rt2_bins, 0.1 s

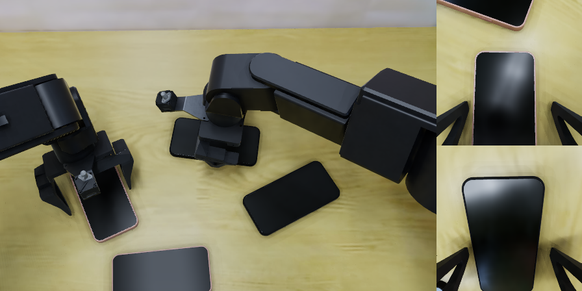R 491 -34 16, 2 7 -100, 96 -27 0, 99. L 409 175 18, -47 -15 -87, -33 94 1, 99. Camera 117 14 760, 43 -5 -90, -12 -99 0

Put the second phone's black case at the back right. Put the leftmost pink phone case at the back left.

0 128 128 128 128 128 128 1 128 128 128 128 128 128 0
